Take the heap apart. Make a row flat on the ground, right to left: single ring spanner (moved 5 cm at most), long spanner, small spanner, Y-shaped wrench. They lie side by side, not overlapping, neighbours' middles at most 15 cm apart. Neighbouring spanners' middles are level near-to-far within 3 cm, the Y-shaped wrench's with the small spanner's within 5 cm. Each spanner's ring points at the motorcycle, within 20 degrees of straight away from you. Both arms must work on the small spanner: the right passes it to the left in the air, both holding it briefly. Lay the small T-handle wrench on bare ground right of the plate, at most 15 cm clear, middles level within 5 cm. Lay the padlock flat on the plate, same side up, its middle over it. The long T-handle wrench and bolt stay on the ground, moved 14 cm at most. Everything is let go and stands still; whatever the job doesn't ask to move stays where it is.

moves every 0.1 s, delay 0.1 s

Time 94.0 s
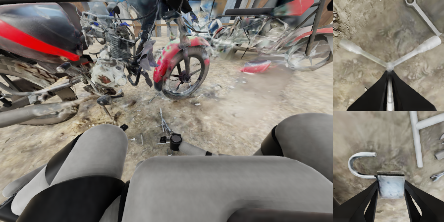C546 R514678323501600499518501598044e570602269 L414673335514597521587498451007e418579252

R486505495500502501490 L493499502
R490507497501503500490 L498500500
R491506498
R494507499
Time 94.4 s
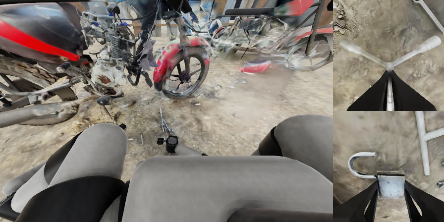C546 R510679320500600498520502598044e566603268 L412673335513597521587499451007e418578253

R497509502
R497509503
R497508502
R497508502
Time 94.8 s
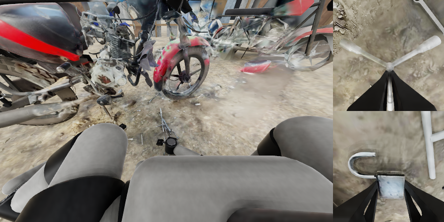C546 R510682320500600498521502598044e564604266 L412673335513597521587499451007e418578253

R497506503
R497506502
R496505503
R497504503
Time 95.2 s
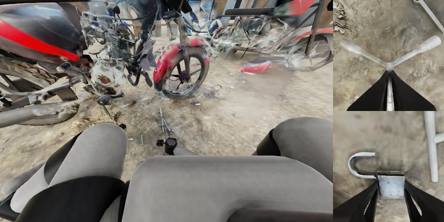C546 R510684320501600498521501598044e563604266 L412673335513597521587499451007e418578253

R497502502
R497501502
R497501503
R497501502
R497501503
R497501503
R497501503
R497501502
R497501503
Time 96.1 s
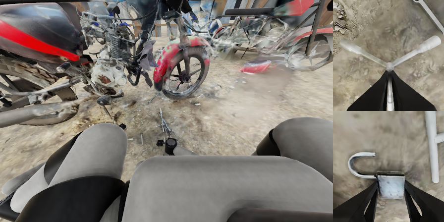C546 R510685320500600498521501598044e563604266 L412673335513597521587499451007e418578253

R498501502
R498501501
R499501501
R498501502
R499502501
R499501502
R499501502
R499501501
R499501501
R499502501
R499502501
R499501501
R499501502
R499501501
R499501501
R499502502
R499503501
R499502502500500500517
R498502501500500500517
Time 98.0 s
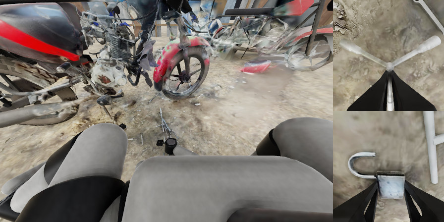C546 R510685320500600499521501598044e562604266 L412673335513597521587499451007e418578253

R498501501500500500516
hold
R501502500
R501503500
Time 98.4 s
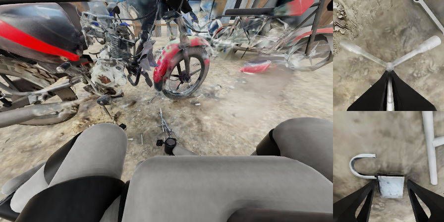C546 R509685320500600499521501598059e562604266 L412673335513597521587499451007e418578253

R501503500
R501495500
R501488500
R501479502
R505476505
R507478506
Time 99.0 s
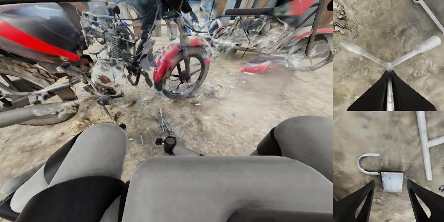C546 R508679320499600498520502598059e564603268 L412673335513597521587499451007e418578253

R507482506
R506492503
R504499501
R503502499
